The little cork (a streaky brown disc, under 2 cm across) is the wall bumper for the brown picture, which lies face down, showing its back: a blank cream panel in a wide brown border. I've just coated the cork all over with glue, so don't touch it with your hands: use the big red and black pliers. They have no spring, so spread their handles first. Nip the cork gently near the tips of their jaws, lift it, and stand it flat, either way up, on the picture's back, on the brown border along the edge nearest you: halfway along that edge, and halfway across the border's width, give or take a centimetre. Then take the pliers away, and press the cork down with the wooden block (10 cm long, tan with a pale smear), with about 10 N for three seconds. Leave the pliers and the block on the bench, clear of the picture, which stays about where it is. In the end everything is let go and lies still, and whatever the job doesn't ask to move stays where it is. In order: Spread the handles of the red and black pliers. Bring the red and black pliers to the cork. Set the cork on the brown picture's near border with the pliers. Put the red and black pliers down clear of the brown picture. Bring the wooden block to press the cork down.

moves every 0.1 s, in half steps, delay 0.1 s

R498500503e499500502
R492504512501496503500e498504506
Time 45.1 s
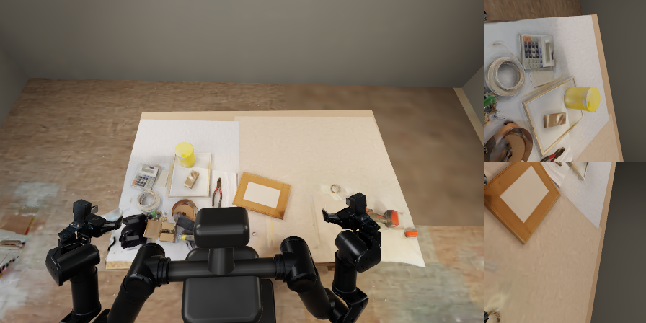C559 R598759353466557575591501540107e588776262 L381760346528559575594500465107e393767245

R482506524504494505500e497506512
R471508536507490507500e494510520
R460510545508486510500e494514527
R449512557508484513500e493516536
R435508567509482516500e493516543
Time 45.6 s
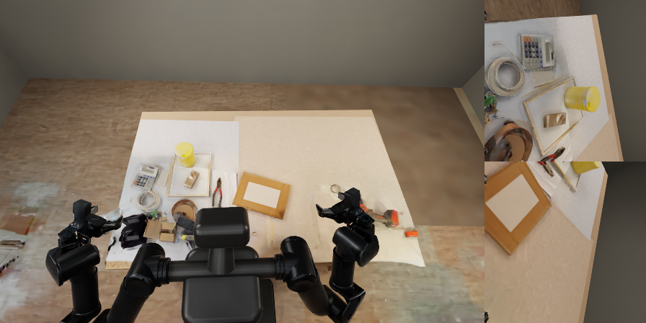C559 R590762363455550574587505550107e587778268 L381760346528559575594500465107e393767245

R419502573512480518500e491518549
R407494577515476520500e486518553
R391488579516474523500e484518559
R376480580517474526500e483516565
R361468578517474528500e480514569
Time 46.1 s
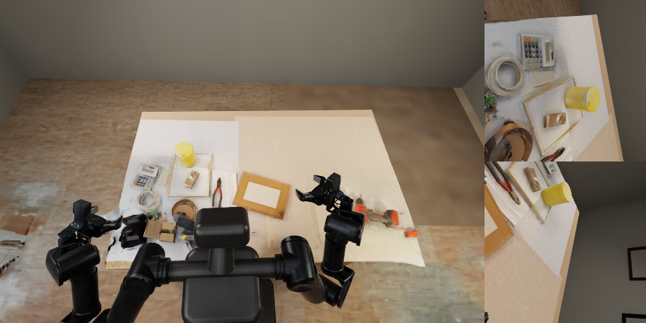C559 R564760383432530567573513568107e584782281 L381760346528559575594500465107e393767245

R351456571515474532500e480510573
R343446561514472533500e479506578
R336438551511472534500e477502581
R332432539505474535500e475498584
R330428528499474533500e472492585
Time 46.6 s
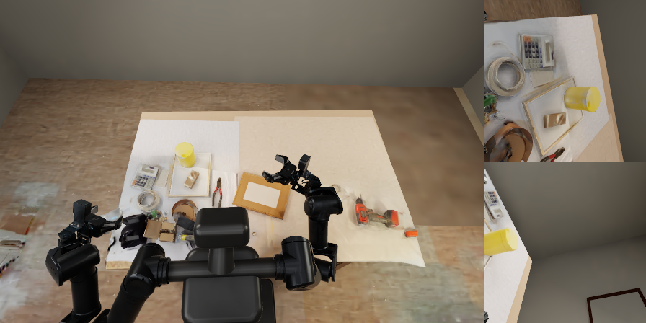C559 R527748397415502553552523582107e579784297 L381760346528559575594500465107e393767245

R330430516493474532500e472486585
R332434505487474530500e472482585
R336446496482476524500e471476582
R339462488474478517500e471472579
R345480480467478509500e470468576
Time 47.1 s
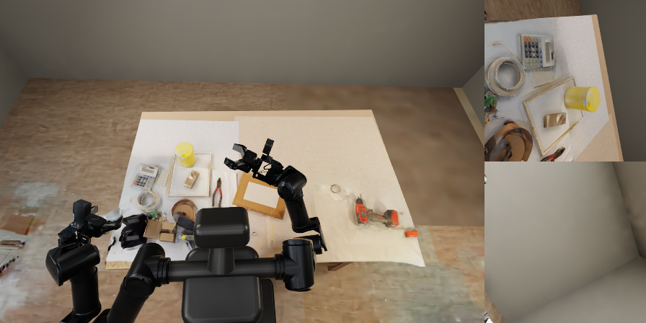C559 R481731399408482535523548585107e571779319 L381760346528559575594500465107e393767245

R350502476463480502500e473464573
R359526473461484490500e472460570
R369552469458486479500e473456566
R383574467459488472500e475452563
R401598467457492464500e476452556
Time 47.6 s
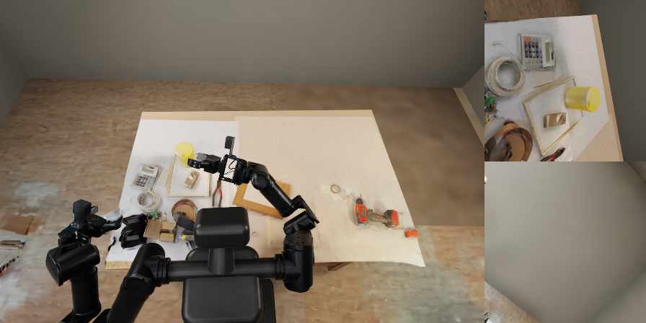C559 R446741392403504526519576562107e564769336 L381760346528559575594500465107e393767245

R425620469458496455500e477450552
R450632471463500448500e480450547
R476642474466502443500e483450544
R503646481468506440500e483450539
R529644488472508438500e487450534
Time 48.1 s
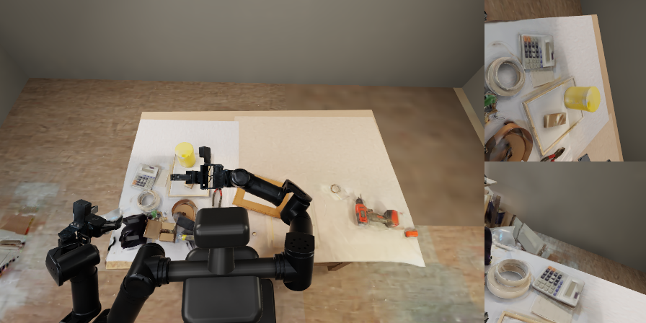C559 R436777384419556516558576530107e559758347 L381760346528559575594500465107e393767245

R552634494476510438500e489452531
R572622500479512438500e491454528
R586606505481514442500e492456523
R593588512485514447500e494458520
R596570514487514448500e493462517
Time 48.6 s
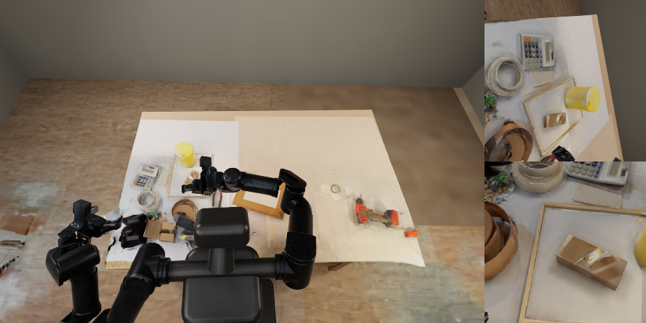C559 R455807383460592507592539508107e556747353 L381760346528559575594500465107e393767245

R594554515489514452500e494466516
R585540514492512461500e497470512
R575528514493512467500e498474511
R562518512496510473500e497480508
R544510510498506482500e498484506
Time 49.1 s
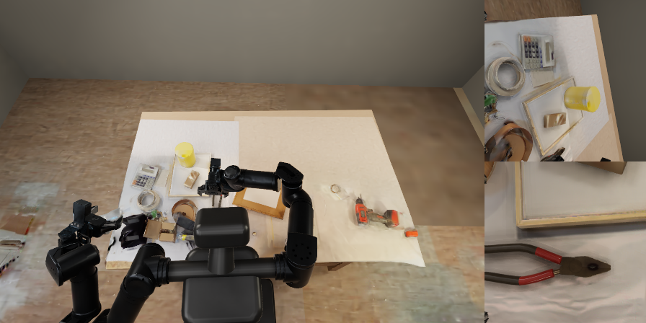C559 R474817385492600501600508496107e556741356 L381760346528559575594500465107e393767245

R527506506498504489500e498490503
R513502506e499496502
hold
hold
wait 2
R499502502500500500482
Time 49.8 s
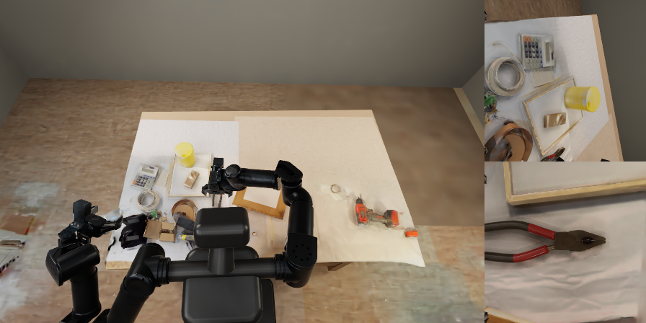C559 R479819386499600500600501493107e555739357 L381760346528559575594500465107e393767245

R499506502500500500482
R497508501500500500469
R496510499500500500479
R496510499500500500470
R496510499500500500480
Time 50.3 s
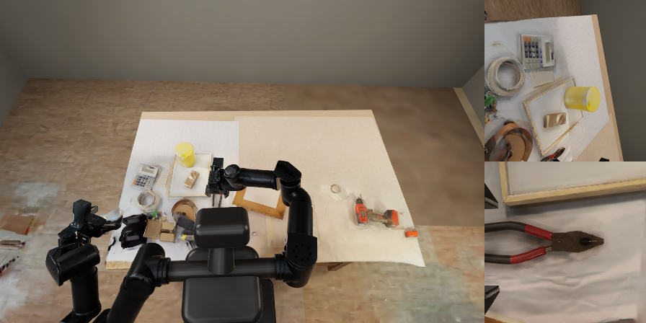C559 R478820386499600500600501493066e554740357 L381760346528559575594500465107e393767245

R497510501500500500470
R498512499500500500479
R498512499500500500470
R496510499500500500479
R496510499500500500470
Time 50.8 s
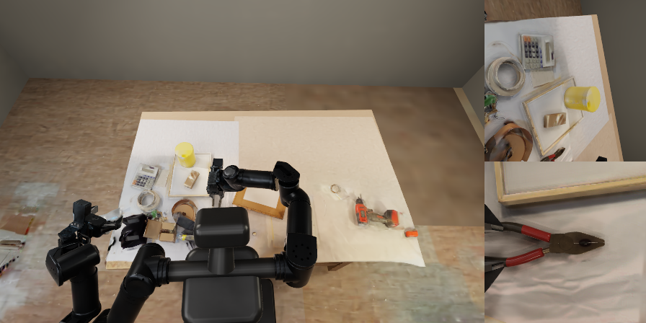C559 R478822387500600500600500492025e553740357 L381760346528559575594500465107e393767245

R496510499499500502479
R498516499499500502492
R498522499
R499516497
R499514497
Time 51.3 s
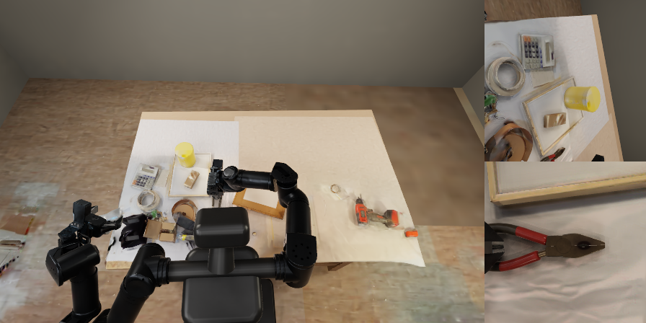C559 R477825387499600500600501492000e552742356 L381760346528559575594500465107e393767245

R498514499
R502512497500500500518
R504506498500500500518
R507504497500500500532
R509504497500500500522
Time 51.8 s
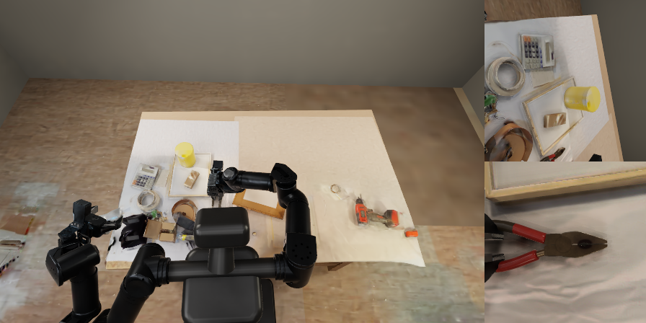C559 R478827387499600500600501492019e552742356 L381760346528559575594500465107e393767245

R511506498500500500526
R511508498500500500517
R507506497500500500510
R502506497500500500511
R501506498499498502509
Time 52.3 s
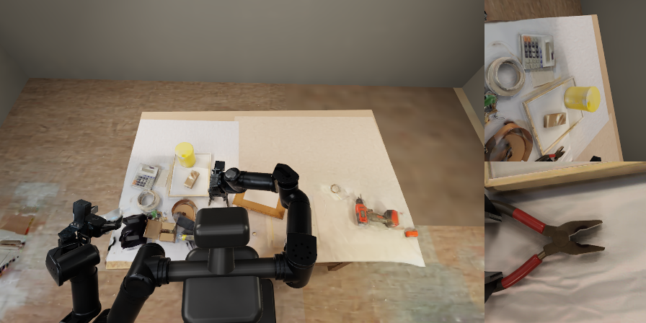C559 R480827387500600500600500491050e553743356 L381760346528559575594500465107e393767245

R501504498499498502506
hold
R501494498
R501486498
R500480500
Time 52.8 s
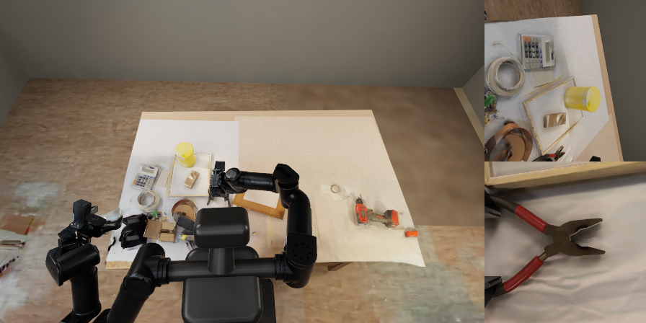C559 R480827386499600500600501492057e554743356 L381760346528559575594500465107e393767245

R499476502
R499486502
R499494502
hold
hold
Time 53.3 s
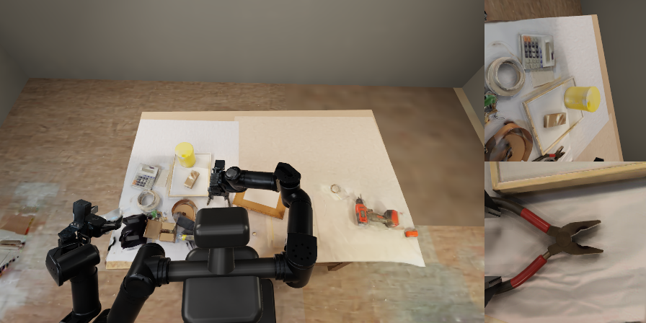C559 R480824386499600500600501492058e555741356 L381760346528559575594500465107e393767245

R511496502500492500492
R521496502500482500492
R528496505502480501486
R530498506503480499490
R530498506501478498486
R528496505500478500491
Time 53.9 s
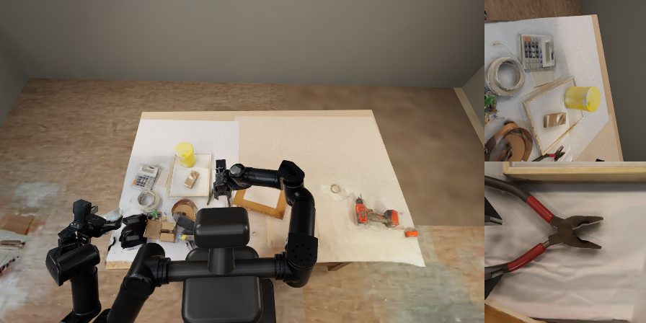C559 R485824386499600500600501509041e558739357 L381760346528559575594500465107e393767245

R528502509500482500488
R524508507501484498492
R517516504501490498494
R509522501
R504518501500498500472
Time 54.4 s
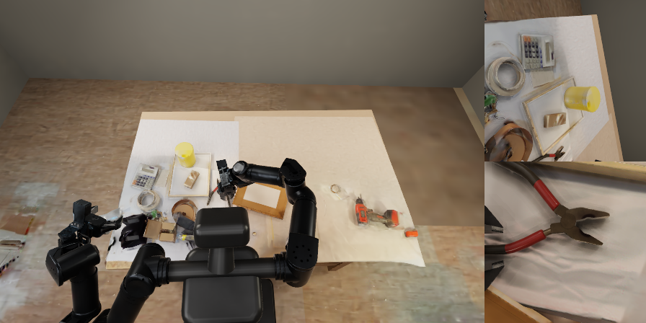C559 R491826387499600500597501522027e559737357 L381760346528559575594500465107e393767245

R501510496500498500473
R500502500500500500485
R500502500500500500490
R501502498500500500490
R501502498500500500490
R501492498
R501482498
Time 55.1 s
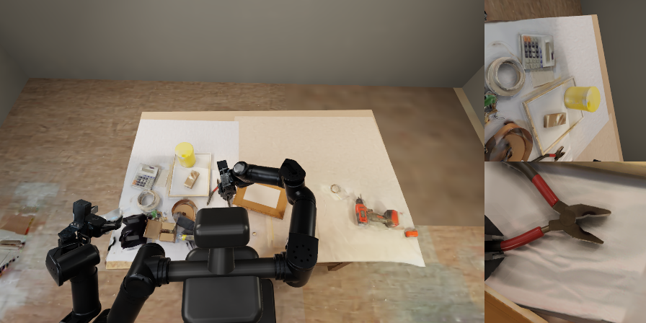C559 R491826387499600500597501523011e559737357 L381760346528559575594500465107e393767245

R498474499
R495470504
R497470505
R498470503
R498470503
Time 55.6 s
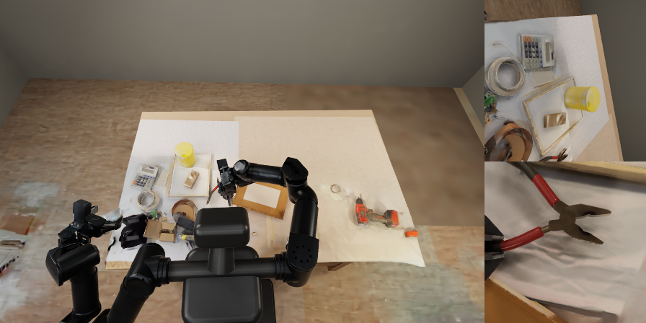C559 R492821386500600500597500523011e561735357 L381760346528559575594500465107e393767245

R498470503
R498470503
R498470503
R498480503
R498488503
